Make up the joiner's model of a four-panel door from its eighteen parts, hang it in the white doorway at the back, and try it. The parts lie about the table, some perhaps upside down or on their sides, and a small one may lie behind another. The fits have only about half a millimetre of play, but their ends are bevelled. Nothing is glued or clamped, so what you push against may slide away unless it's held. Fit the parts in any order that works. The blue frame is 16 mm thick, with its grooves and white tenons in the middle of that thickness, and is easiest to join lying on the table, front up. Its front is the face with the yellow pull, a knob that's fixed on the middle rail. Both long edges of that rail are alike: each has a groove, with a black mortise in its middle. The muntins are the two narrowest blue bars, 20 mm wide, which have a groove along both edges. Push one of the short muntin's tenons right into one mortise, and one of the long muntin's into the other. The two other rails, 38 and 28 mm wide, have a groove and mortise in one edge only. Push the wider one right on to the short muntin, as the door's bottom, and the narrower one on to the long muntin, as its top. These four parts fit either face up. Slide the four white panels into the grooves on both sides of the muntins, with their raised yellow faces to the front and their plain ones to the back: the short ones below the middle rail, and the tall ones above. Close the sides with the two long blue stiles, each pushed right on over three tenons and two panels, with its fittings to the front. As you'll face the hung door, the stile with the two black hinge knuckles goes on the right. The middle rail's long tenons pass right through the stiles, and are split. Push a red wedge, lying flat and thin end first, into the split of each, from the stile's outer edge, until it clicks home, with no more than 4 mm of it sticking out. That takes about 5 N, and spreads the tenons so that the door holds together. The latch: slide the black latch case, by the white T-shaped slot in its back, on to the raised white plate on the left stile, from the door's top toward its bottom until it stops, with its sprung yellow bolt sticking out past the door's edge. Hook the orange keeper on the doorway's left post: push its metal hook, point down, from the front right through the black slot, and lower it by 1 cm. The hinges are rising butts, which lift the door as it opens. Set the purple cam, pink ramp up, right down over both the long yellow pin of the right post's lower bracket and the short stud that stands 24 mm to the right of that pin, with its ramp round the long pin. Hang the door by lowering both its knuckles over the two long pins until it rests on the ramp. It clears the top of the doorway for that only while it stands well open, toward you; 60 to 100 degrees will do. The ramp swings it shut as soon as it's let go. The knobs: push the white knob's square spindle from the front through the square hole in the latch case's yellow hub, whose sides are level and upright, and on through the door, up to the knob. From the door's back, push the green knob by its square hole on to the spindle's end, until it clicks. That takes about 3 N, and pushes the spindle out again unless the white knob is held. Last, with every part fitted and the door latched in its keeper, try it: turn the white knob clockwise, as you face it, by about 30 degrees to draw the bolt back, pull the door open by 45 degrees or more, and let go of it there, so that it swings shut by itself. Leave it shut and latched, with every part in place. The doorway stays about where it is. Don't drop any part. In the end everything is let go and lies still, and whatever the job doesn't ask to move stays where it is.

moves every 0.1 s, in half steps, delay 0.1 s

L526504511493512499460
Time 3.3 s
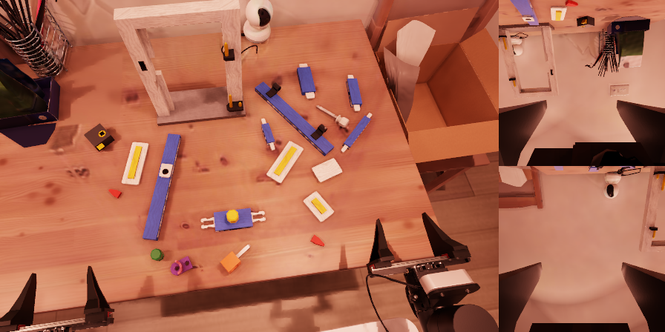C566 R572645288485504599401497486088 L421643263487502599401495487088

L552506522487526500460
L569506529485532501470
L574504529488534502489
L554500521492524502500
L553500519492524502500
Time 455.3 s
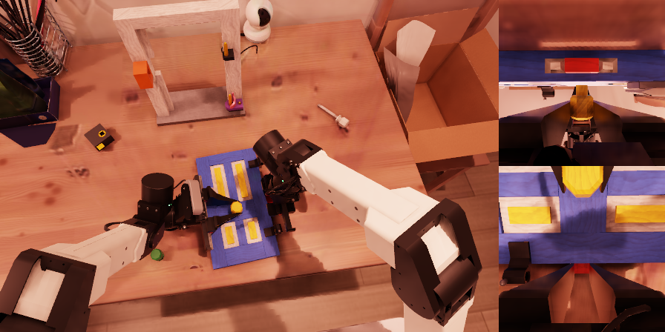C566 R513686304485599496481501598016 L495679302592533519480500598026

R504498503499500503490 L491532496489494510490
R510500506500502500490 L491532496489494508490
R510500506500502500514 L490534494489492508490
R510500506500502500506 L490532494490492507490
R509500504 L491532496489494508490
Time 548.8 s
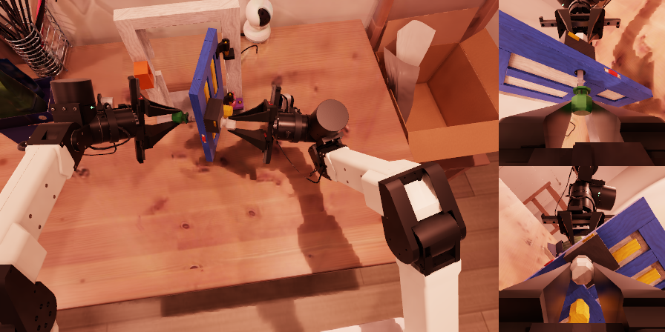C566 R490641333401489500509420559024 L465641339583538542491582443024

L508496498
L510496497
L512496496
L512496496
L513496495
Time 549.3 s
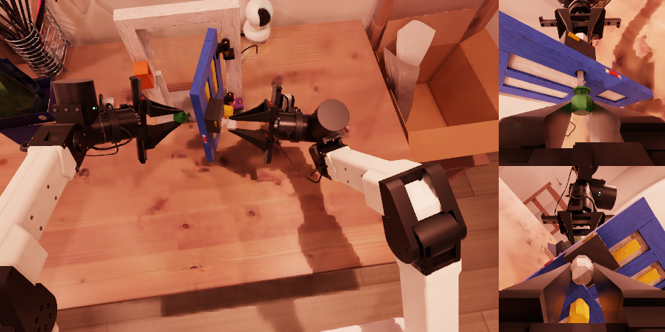C566 R490641333401489499508419558024 L466641339582538542491582443024

L515496494
L520496494
L523494492
L525494491
L527494490
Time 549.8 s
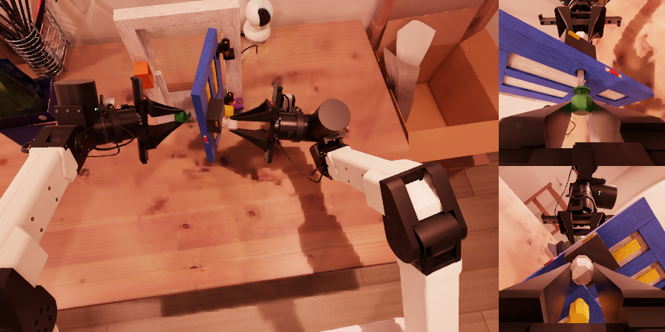C566 R490641333401489499508419558024 L466641340581539544492582443024

L527494490501506497490
L500500500500500500490
hold
hold
L505500497
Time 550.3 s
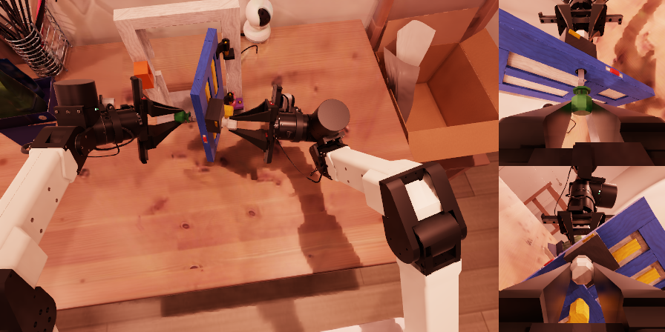C566 R490641333401489499508419559024 L466641340580539545492582443024

L505500497
L505500497
L504498495
L505496493
L504496491
L504494491
L504492491
L506492490
L506492490
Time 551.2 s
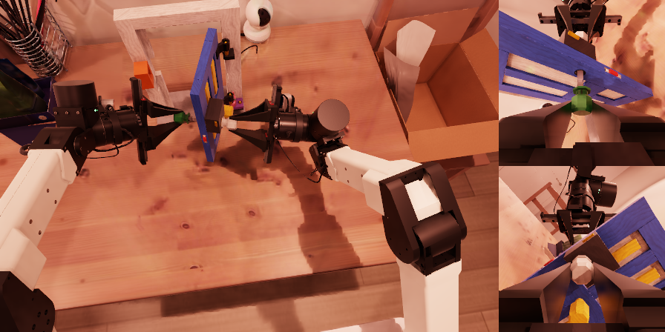C566 R490641333401489499508419559024 L466641339580540545492582443024

L505494493
L506494495
L503496496
L503496496
L503498496
L503498496
L503498496
L504498495
L507496496
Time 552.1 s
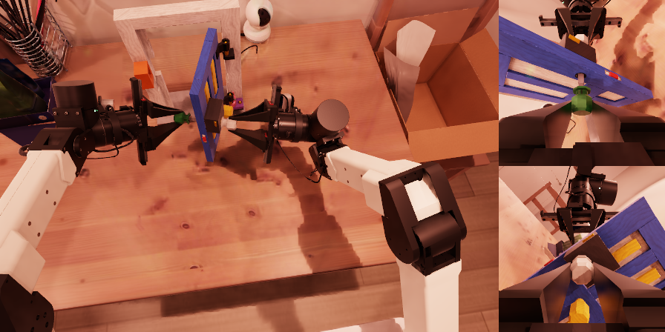C566 R490641333401489500508419559024 L466641339580539545492582443024

L510496497
L511496499
L512496498
L514498497
L516498496
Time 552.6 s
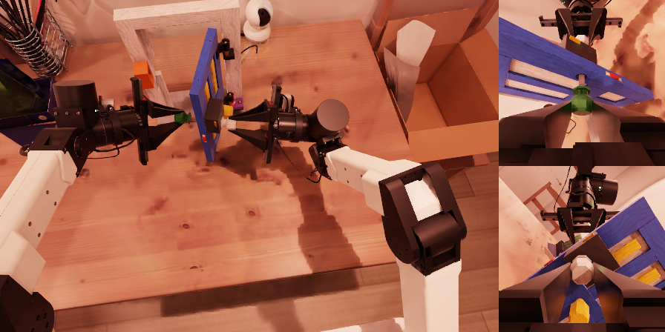C566 R490641333401489500508419559024 L466640339580539545492582443024

L516498496
L519496497
L520496496
L500500500500500500490
hold
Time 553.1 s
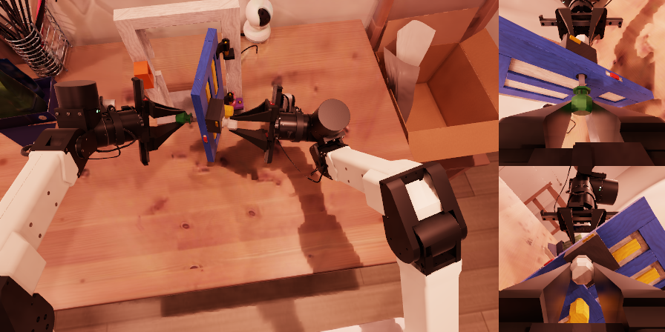C566 R490641333401489499508419558024 L467640338580540545492582443024

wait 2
R499500503517502498490 L502500499494500501490
R498500501532502497490 L502500499488500502490
R500498500543502496490 L504500498485500501490
R502498499546500494490 L504500498485502501490
R501498497548500493490 L505502497483502502490
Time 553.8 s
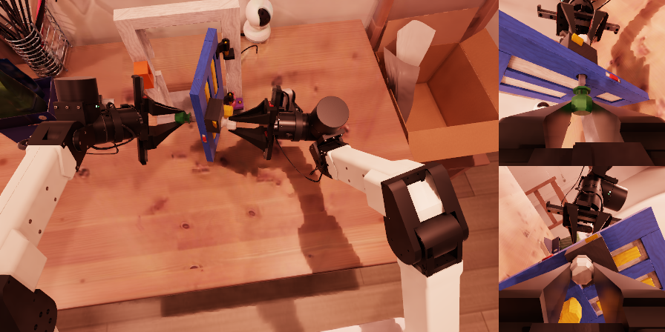C566 R490641333400492499507410543024 L466640339579544543491577437024

R500498496548500493490 L505502497483502502490
R500498496549500494490 L505500497483500502490
R501498497549498494490 L504500498483500502490
R501498497532498497490 L504500498489500501490
R502498495515498499490 L504500498
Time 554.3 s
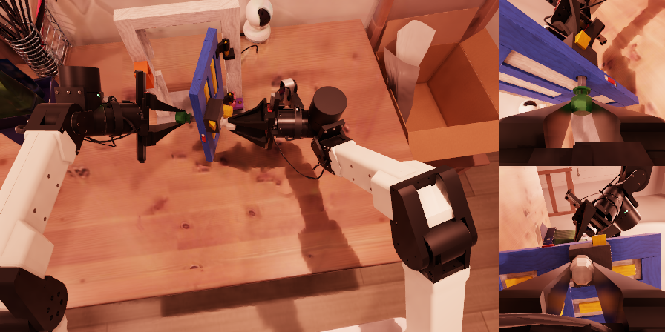C566 R490641334400498497502401511024 L467640338578550537490568428024

R502496495507498501490 L506500499
R502496495 L506500499
R502496495 L508500498
R502496495 L506500499
R502496495 L504500500
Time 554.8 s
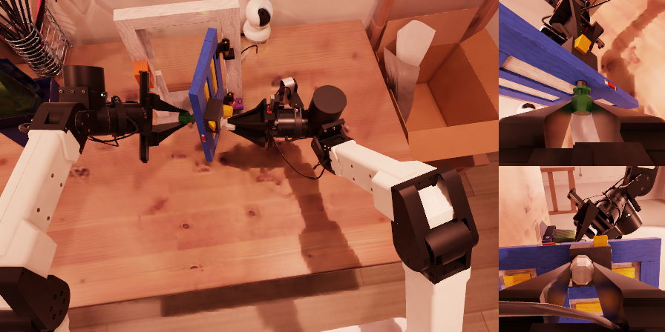C566 R490641334400498498502400507024 L469640338579550536489568428024

R500496496 L506500499
R500496496 L506500499
R501496497 L506500499
R501496497 L506500499
hold
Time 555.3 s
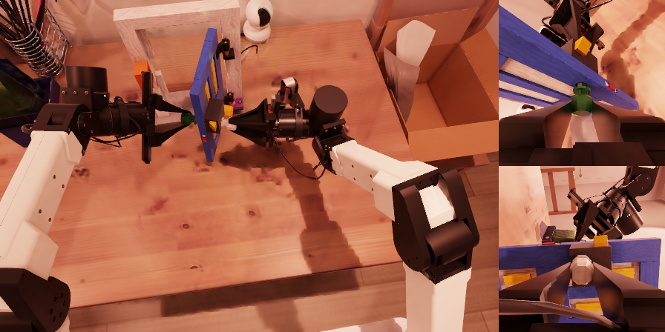C566 R490641333400498497502400506024 L470640338579550536489568428024

hold
hold
hold
R497498499 L500500500
R495498498 L503500501
R493498499 L508500498500500500490
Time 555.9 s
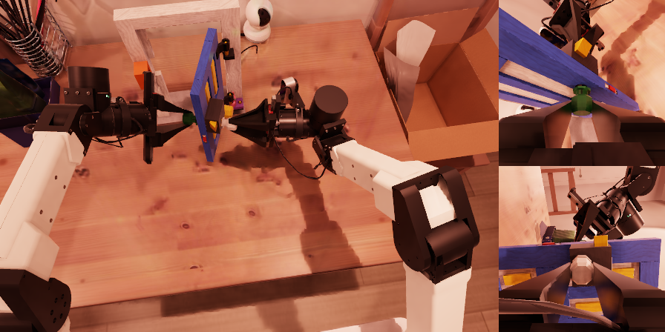C566 R490641333400498497502400506024 L470640338578551536490568427024

R493498499 L514498497501502497490
R493498499 L514498497
R490498498 L520498494
R489498497 L523496492500506496490
R487498498 L525496491500508496490
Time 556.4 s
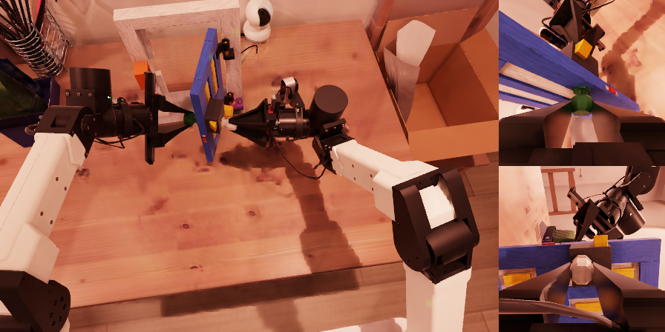C566 R490641333400498497502400506024 L471640338578550537490568427024

R487498498 L528494490500508496490
R486498496 L528494490500508496490
R486498496 L526494489500508496490
R487498498 L526494489500508496490
R487498498 L526494489500508496490
R487498498 L526494489500508496490
R487498498 L526494489499508494490
R487498498 L526494489499508494490
R487498498 L526494489500508496490
R496498500 L507498496501506497490
R505498502 L487502505500502500490
R504500500 L488502504
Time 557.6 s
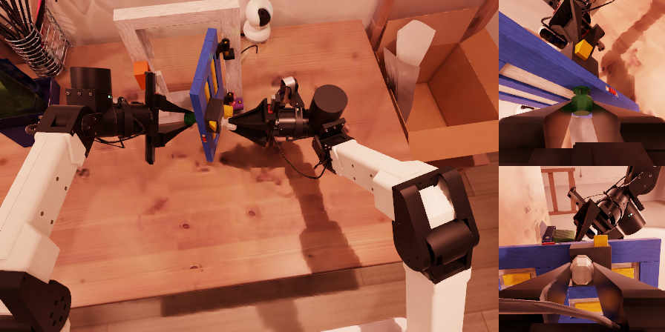C566 R490641334400498497502400506024 L471640338578551536490568427024

R504498500 L492502502
R504498500 L493502504502500499514
R504500500 L493502504502500499514
R504500500 L493502504500500500511
R506500499 L489508508
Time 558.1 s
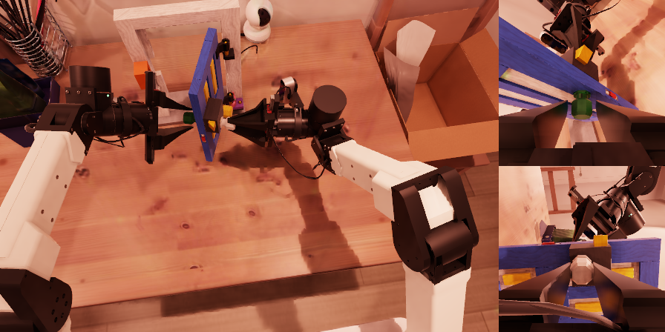C566 R489641334400498498502400506024 L472639337580549534490568427035

R506498499 L489508508
R504498498 L489508506
R502500495 L495504503
R502500495 L471502506
L448500509
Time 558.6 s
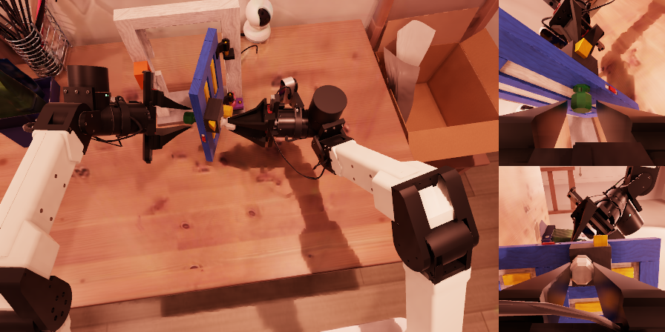C566 R490641334400498498502400506024 L470640338579551535489568427036

L432492500510500506500
L424484488518498513500
L441478486520500512500
L448474482524502515500
L440480477524502519500
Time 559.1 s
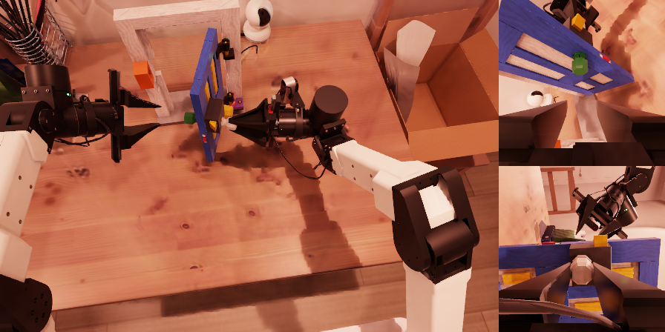C566 R490641334400498497502400506024 L454638337575552542486574434036

L444480480524500519500
R500500500500500500519 L445478477525500521500
R500500500500500500519 L438480472526500523500
R500500500499500498516 L448482475522500520500
L448482473523500522500
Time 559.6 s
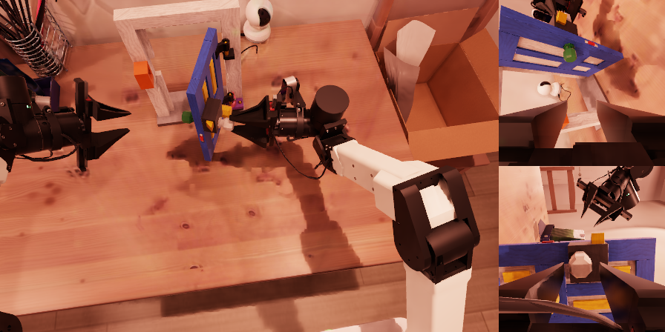C566 R490641334400498498502400505040 L440634331566555551474581447036

L446484465523500526500
L453484471521502523500
R512500498 L452484469522502525500
R526498498 L447490460521502527500
R526498498 L455488465519500524500
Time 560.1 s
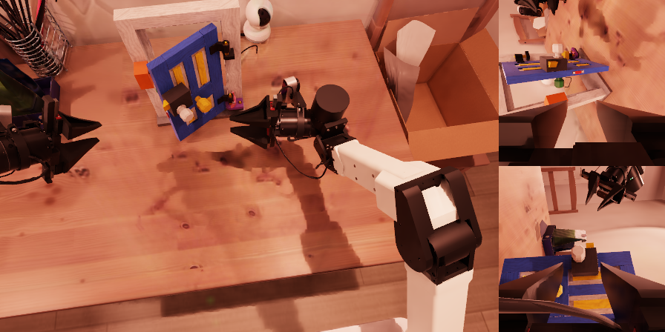C566 R491641333400498497501400506041 L429631323556558559460582459036

R527498499 L460490467517502523500
R527500499 L465494469516502521500
R522500495 L467494468513502520500
R519500497 L474492476512502519500
R519500497 L480494479510502515500
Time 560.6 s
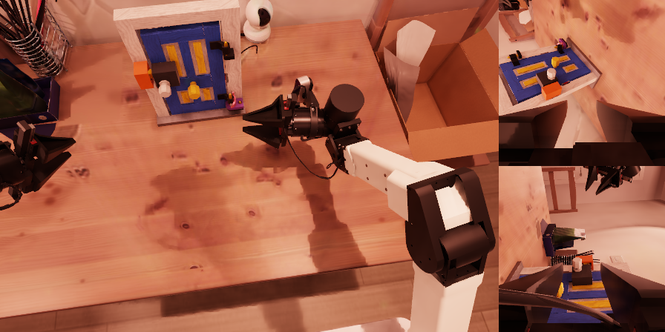C566 R497640334400498498502400505041 L419630315547559565446578468036

R517500498 L482496482508500511500
R514500497 L485496485507500510500
R512500498 L487496489507500510500
R512500498 L490494489507502510500
R512500498 L490494489506500508500
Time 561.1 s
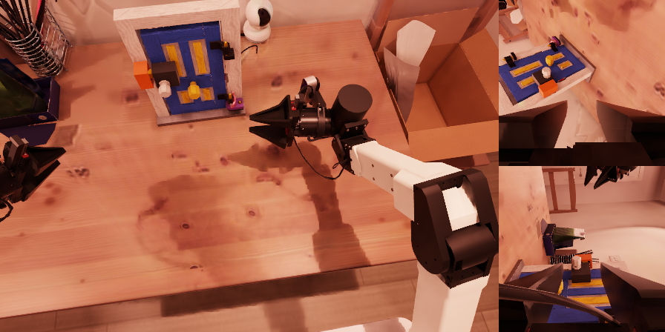C566 R501640333400498498502400505041 L416630311542560568440575471036

R511500499 L490494489505500509500
R508502498 L492494493504500507500
R506502499 L495496496
L498496496
L499496498
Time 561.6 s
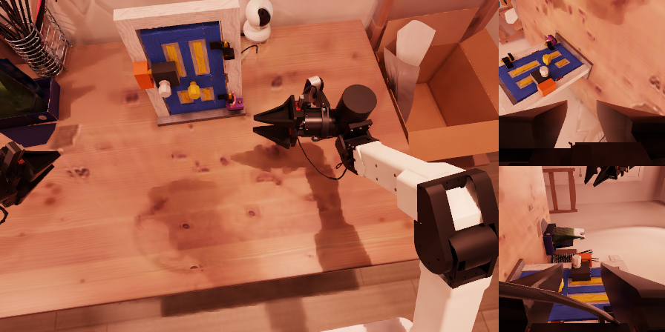C566 R502640333400498498502400505041 L414630309540560569437573473036

L500496500
L502496499
L502496499
L502496499
hold
hold
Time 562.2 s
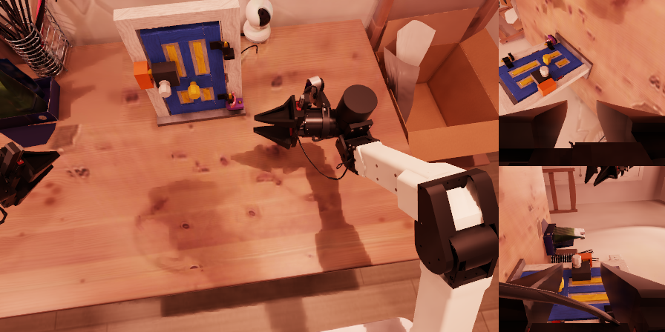C566 R503640333400498498502400506041 L414630309539560569437572473036

hold
R473502501500512500500
R446504504500524500500
R422504507500536500500
R422506511503542501500
R453504514503532501500
R457502518503532501500
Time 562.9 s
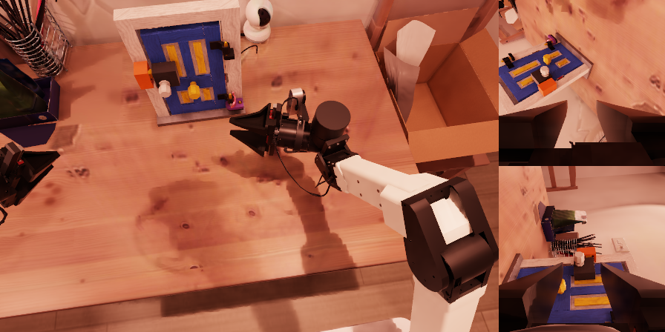C566 R489642332401499517502400507041 L414630309539560569436572473036

R447502519502538499500
R436502520502546499500
R433504515502544499500
R447506523502546499500
R451508528501548497500
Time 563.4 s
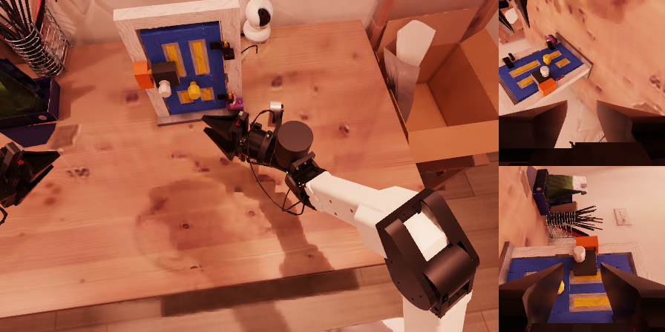C566 R476642335411499545503400505041 L414630309540560569436572473036

R454510529501548497500
R456512528501548497500
R463512529500548496500
R468514530498546496500
R473514530498546496500
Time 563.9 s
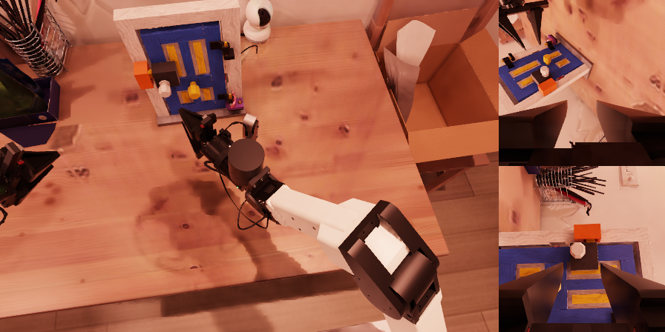C566 R464642340432499573503400502041 L414630309540560569436572473036

R477516530498546496500
R487516518497530495500
R491516518497528495500
R492514523497530495500
R491516521497530495500
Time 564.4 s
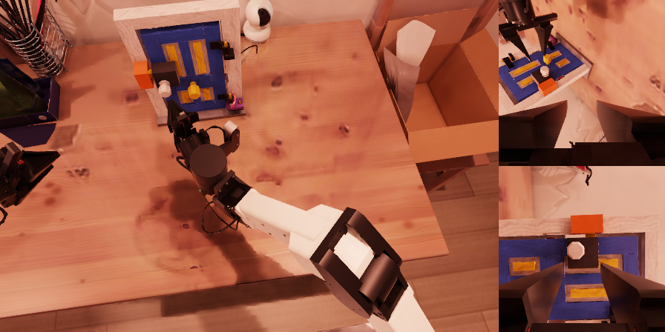C566 R460642346454499589503400500041 L414630309540560569436572473036

R490520515497520495500
R494518514499512494500
R497516515499510494500
R495516516497508495500
R494516514497508495500
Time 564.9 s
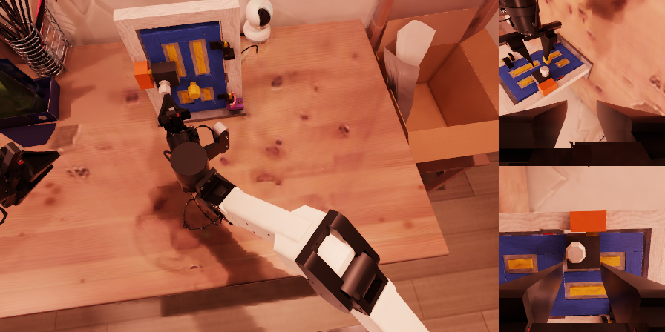C566 R458642349465499594503400500041 L414630309540560569436572473036

R496518509497506495500
R500518504497504495500
R498516501
R498514501
R498514501
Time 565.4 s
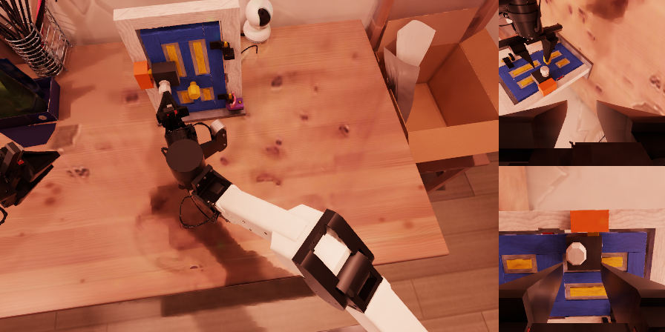C566 R457642351467499595502400500041 L414630309540560569436572473036

R498516501
R497514499
R499506498
hold
hold
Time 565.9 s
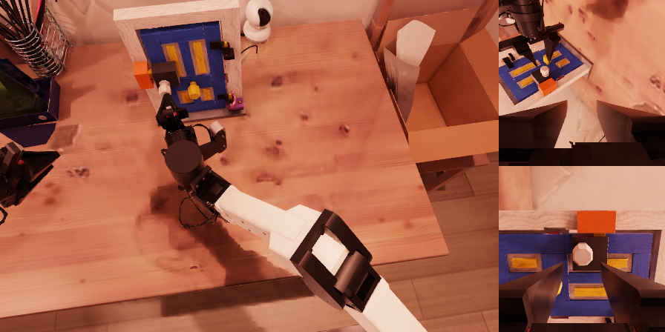C566 R457644351468501595500400501041 L414630309540560569436572473036

hold
R497500511
R492500520
R496502518
R497506515
R494504514502498499500
R493504517
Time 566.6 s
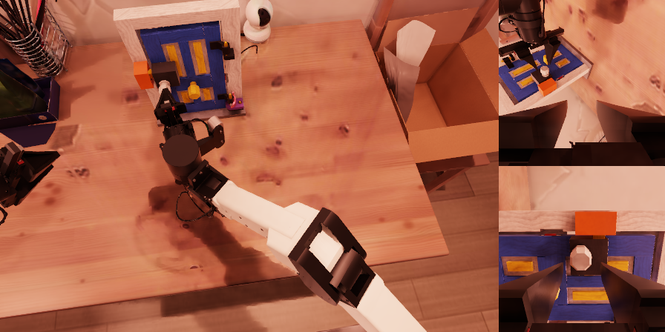C566 R456644354469500595500400500041 L414630309540560569436572473036

R495504512
R495502512
R493500513
R495502512
R497504511
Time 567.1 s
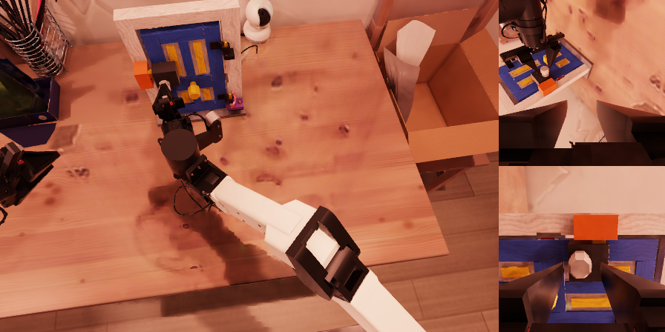C566 R455643357469500595500400500041 L414630309540560569436572473036

R495504507
R497504504500498500460
R499504503500498500460
R499504503500498500473
R499502503500498500477
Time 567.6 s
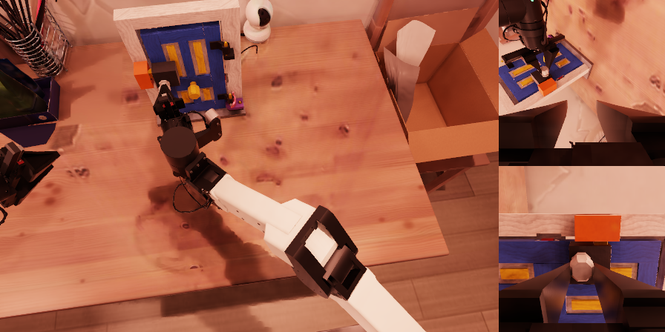C566 R454644358469500595500400500024 L414630309540560569436572473036

R499502503500498500477
R498502501500498500477
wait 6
R497502499499498514490
R497502499494498528490
R497500499495498537490
R497500499494498539490
R500500500494498539490
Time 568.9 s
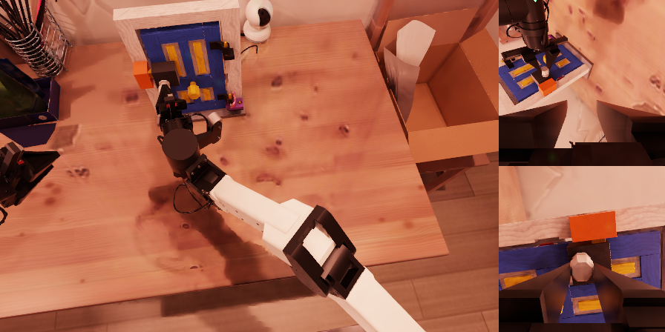C566 R454644358468496595516401502024 L414630309540560569436572473036

R500500500492498540490
R500500500492500540490
R500500500492500540490
R502500499494500539490
R502500499494500539490
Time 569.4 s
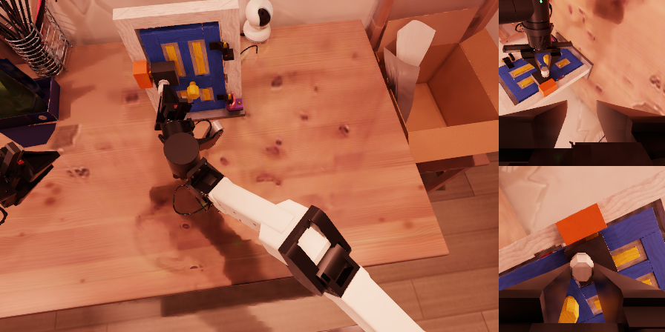C566 R454644358470491595545411506024 L414630309540560569436572473036

R502500499495500525490
R502500499495500512490
R503500494497496504490
R506500490498492501490
R505500488498492501490
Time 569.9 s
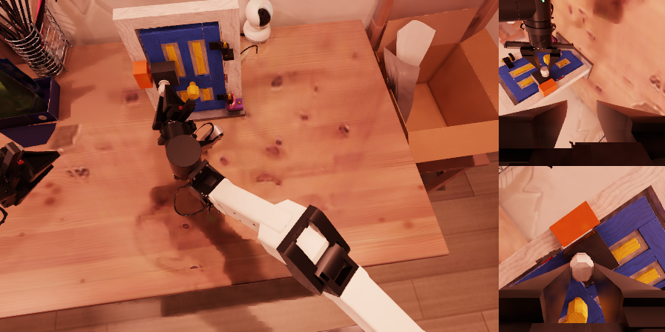C566 R454644358469489594556418509024 L414630309540560569436572473036

R506500486498492501490
R507500483498492501490
R506500486498494501490
R506500486496492502490
R508500485496492502490
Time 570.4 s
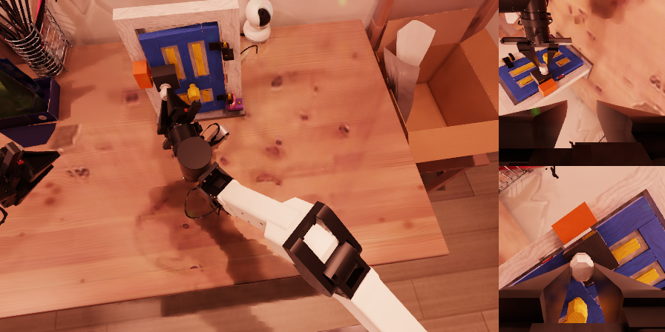C566 R455643355461489591555418514024 L414630309540560569436572473036

R509500484498490501490
R505500488
R503500494
R503500496
R503500496
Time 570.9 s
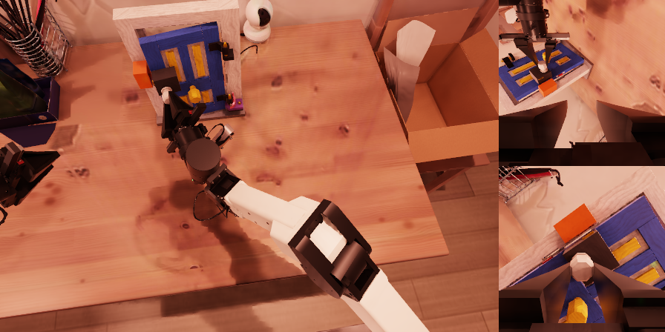C566 R456643353455489589555418517024 L414630309540560569436572473036

hold
hold
hold
hold
hold
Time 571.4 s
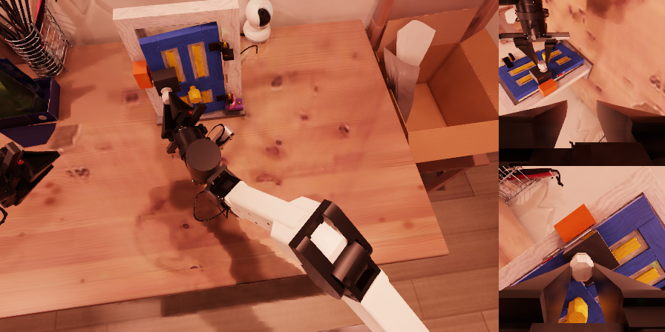C566 R456643353455489589555418518024 L414630309540560569436572473036

hold
hold
R509500486502488495490
R517500473502476490490
R522500473507470483490
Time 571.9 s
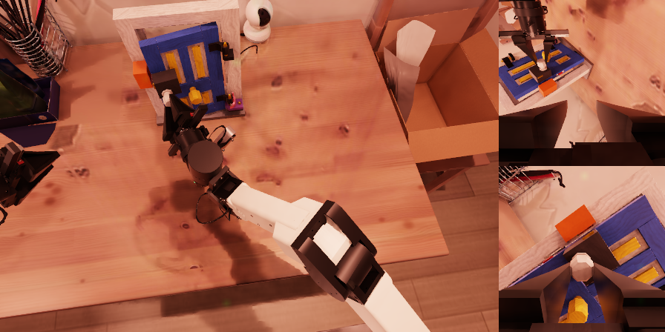C566 R457643350452490587553418520024 L414630309540560569436572473036

R523500474511470478490
R524500476515470476490
R525500475516470475490
R528500476519470476490
R528500476519470476490
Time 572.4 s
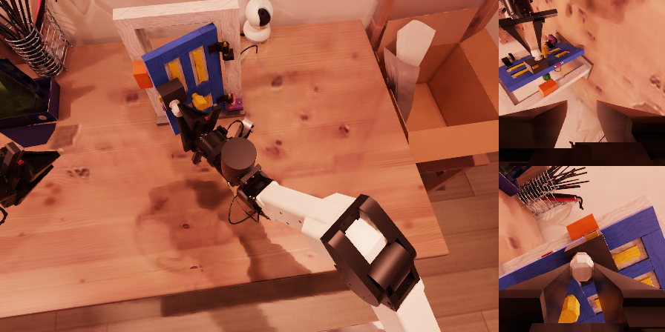C566 R463643344431493572534409524024 L414630309540560569436572473036

R530500480520470478490
R530500480520470478490
R533500481521470480490
R534500482523470479490
R535500481524468481490
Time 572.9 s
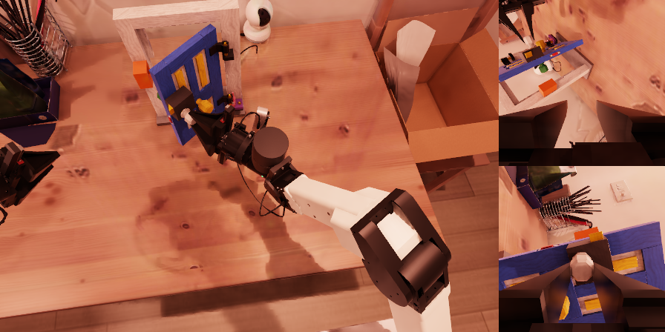C566 R470642339415497552514403517024 L414630309540560569436572473036

R536500483523468483490
R537500485515468490490
R534500487509470495490
R530500489504474498490
R521500493504482498490
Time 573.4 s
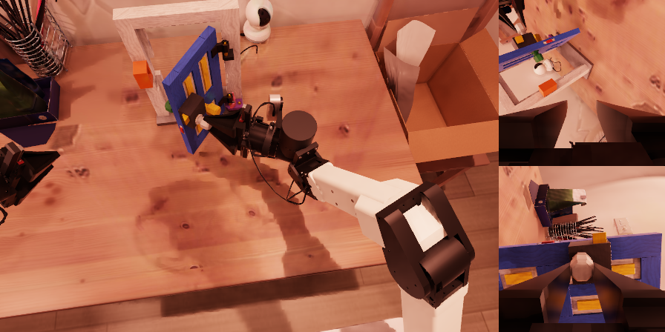C566 R478642335405499530504400509024 L414630309540560569436572473036

R519498497504486498490
R517500498502486499490
R519500497503484501490
R519498497503484501490
R517498498503486501490
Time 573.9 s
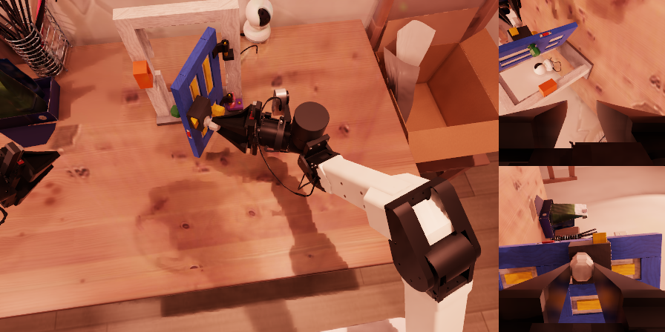C566 R482642334402499520502400509024 L414630309540560569436572473036

R512498498503488501490
R509498500503494501490
R504498500
hold
hold
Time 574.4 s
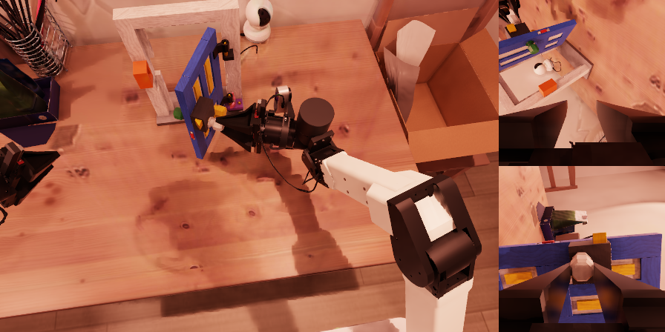C566 R484641334401499515502400509024 L414630309540560569436572473036

hold
hold
hold
hold
hold
R500500500502500499519
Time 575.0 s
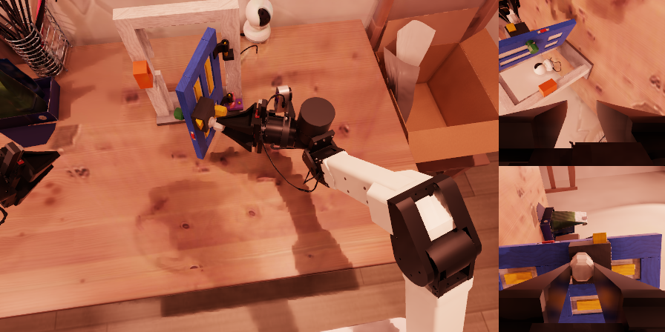C566 R484642334401499514502400509024 L414630309540560569436572473036

R500498500500500500519
R501500502500500500516
hold
R501496502
R500494500
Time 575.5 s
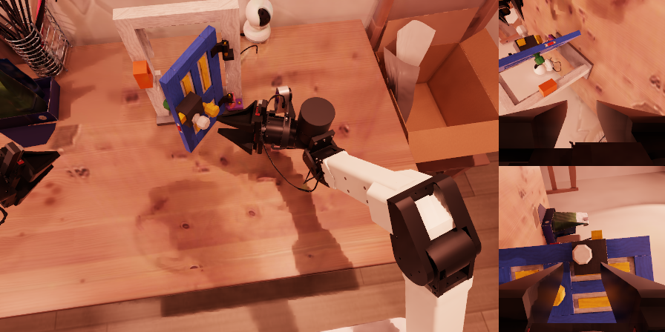C566 R484642334401500514502400510041 L414630309540560569436572473036

R501496502
R500496500
hold
R529494494
R558494485
